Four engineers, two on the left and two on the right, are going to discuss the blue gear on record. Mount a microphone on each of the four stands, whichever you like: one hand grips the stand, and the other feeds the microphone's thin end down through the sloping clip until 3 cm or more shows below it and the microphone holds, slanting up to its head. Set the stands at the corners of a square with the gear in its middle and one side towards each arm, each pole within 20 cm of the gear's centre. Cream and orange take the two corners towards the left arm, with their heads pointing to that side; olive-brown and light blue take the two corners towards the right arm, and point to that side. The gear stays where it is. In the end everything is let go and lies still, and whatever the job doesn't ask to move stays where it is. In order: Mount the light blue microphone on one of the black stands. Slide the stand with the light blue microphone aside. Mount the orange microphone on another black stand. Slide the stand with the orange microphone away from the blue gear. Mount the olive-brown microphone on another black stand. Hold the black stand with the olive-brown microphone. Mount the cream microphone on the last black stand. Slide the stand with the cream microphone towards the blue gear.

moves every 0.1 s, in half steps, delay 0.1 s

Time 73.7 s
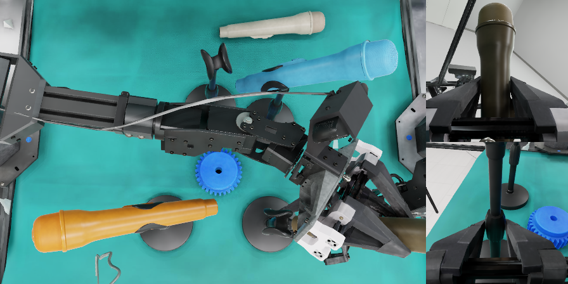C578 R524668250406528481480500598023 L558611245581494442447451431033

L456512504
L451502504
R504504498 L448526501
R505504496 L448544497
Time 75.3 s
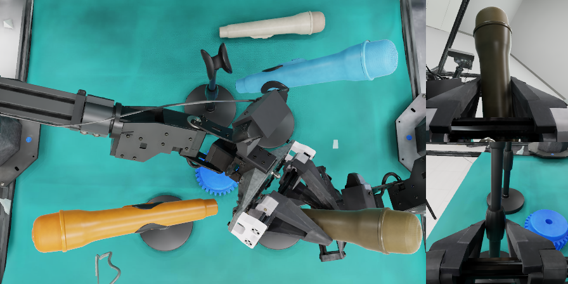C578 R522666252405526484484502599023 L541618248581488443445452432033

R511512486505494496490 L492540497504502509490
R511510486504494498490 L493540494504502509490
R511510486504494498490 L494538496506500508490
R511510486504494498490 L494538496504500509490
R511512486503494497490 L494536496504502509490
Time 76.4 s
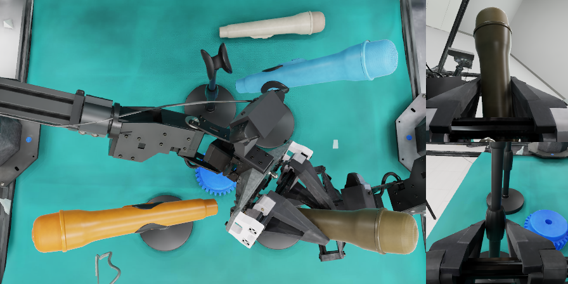C578 R522666252405526484484502599023 L540619248581488443445452432033

R511510486505494496490 L497534497503500507490
R511510486503494497490 L497534497503500507490
R511510486504494498490 L495534498503502507490
R511512486504494498490 L494534496505502507490
R506506493502496499490 L497518499502500504490
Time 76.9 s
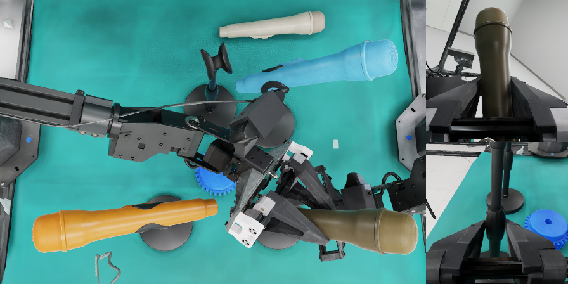C578 R522666252405526484484502599023 L540619248581488443445452432033

R500502500500500500490 L501502497500500500490
R502498499499500503490 L507498497498500501490
R505496496499500507490 L511492495496502500490
R505494496499500513490 L516490493493502499490
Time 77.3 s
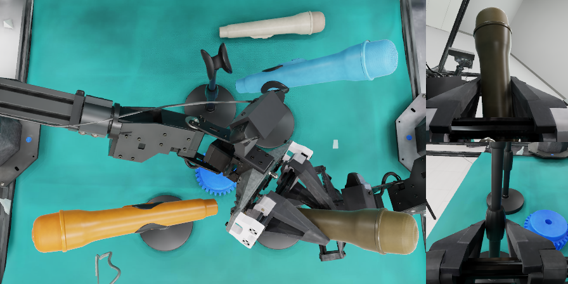C578 R523666252404525484484501599023 L541619248581488443445452432033

R507496495498502516490 L517486490490504498490
R506496493497502519490 L519486489488504497490
R504498494497502517490 L517484490489506496490
R503496497497502512490 L512486492492504497490
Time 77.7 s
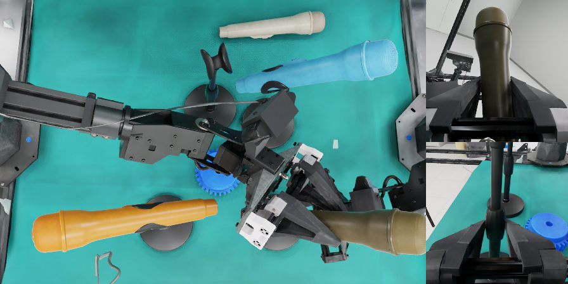C578 R524666251403516484484500599023 L544618247581485443444449435033

R502498499499502512490 L511488491493506494490
R504500498499502513490 L513488490492506492490
R502500499499502512490 L509490491493506494490
R501502502497502508490 L508496494494504496490
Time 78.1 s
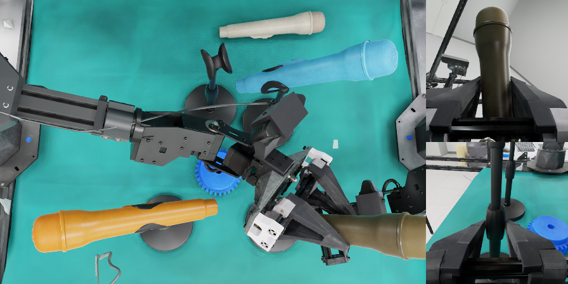C578 R525666250402510484484499599023 L546617246579481441441449437033

R501506502496502506490 L507500497497504497490
R501506502 L505498498
R501504502 L502496499
R500504504 L500492500
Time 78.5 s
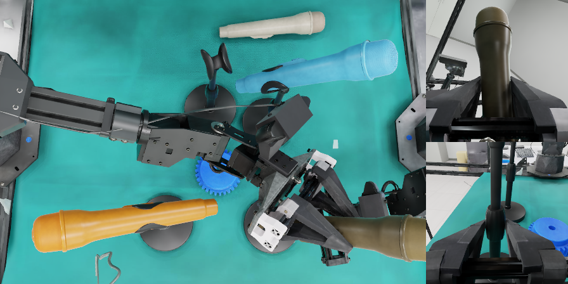C578 R525667249401507484484499599023 L547618245578480441440449439033

R500502504 L500494500
R498502505 L500494500
R500502504 L500494500
R500502504 L501494497
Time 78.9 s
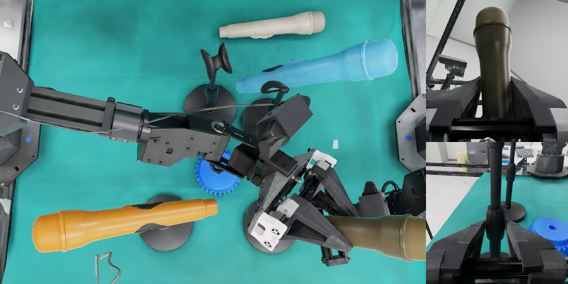C578 R525667249401507484484499599023 L547618245578480440440449439033

R500502504 L501494497
hold
hold
hold
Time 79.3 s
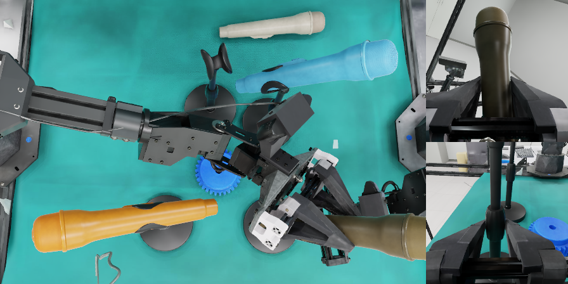C578 R525667249401507484484500599023 L547617246578479440439449439033

L494496496501502493490
L490492493506506489490
L490496491505506491490
L491504495503502497490
L488510499
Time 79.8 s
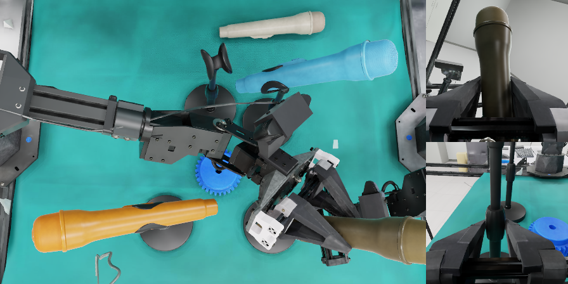C578 R525667249401507485484500599023 L546616245575477438436453440033

L485518500
L478524501
L477520502
L480510500
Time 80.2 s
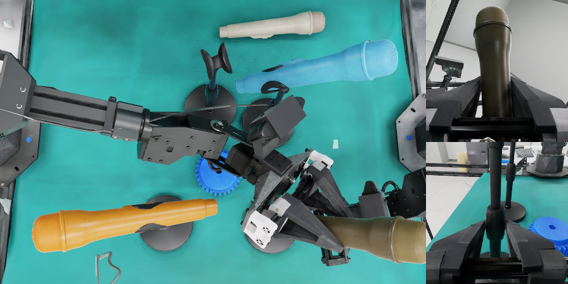C578 R525667250401507485485500599023 L545620245575477438436452440033

L480504500
L479502503
L477504503
L484502503
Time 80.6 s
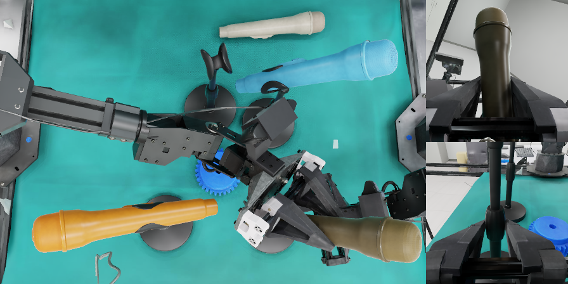C578 R525667250401507485485500599023 L543622245575477438436452440033

L484504503
L480506500
L478510501
L484508503
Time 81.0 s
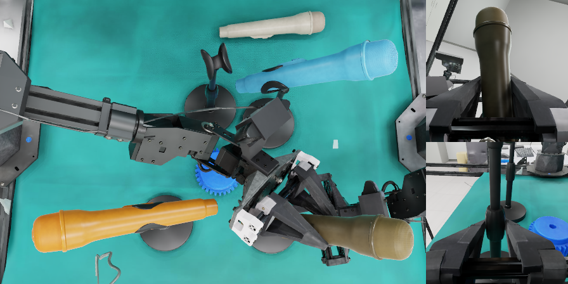C578 R525667250401507485485501599023 L541623246575476438436452440033

L487506499
L488504499
L488508499
L488506499
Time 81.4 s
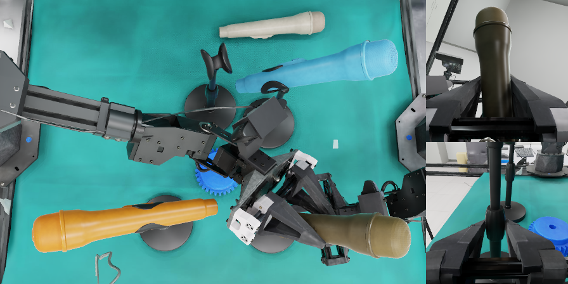C578 R525667250401507485485501599023 L541623246575476439436452440033

L492504497
L493504499
L493506499
L495504498
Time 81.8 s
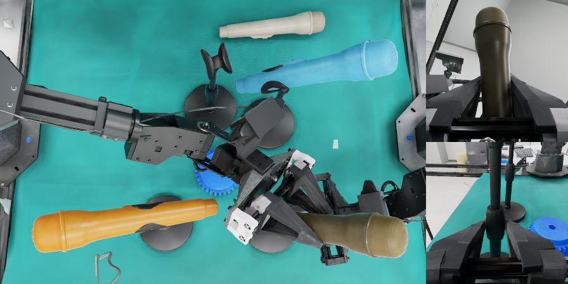C578 R525667250401507485485501599023 L540623246575476439436452440033

L495504498
L497502497
L497504497
L497504497
